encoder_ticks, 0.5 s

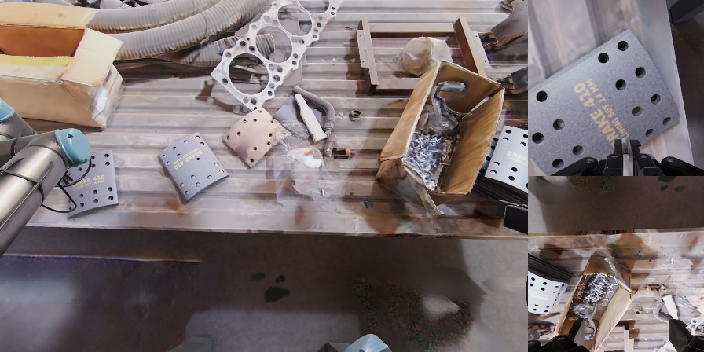R joints 44 -127 110 -95 -70 -40, 372 -371 440, 50 -2 -87, 3 100 0, 88. L joints 104 -65 97 -119 -82 -63, 531 617 80, -11 12 -99, -97 22 13, 11. Camera 251 -1 838, 38 4 -93, 4 -100 -2
2547,601,3298,967,1251,1591,88,3234,1309,3156,700,1115,1336,11

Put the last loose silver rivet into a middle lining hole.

2547,601,3298,967,1251,1591,88,3018,1239,3378,551,1408,976,0
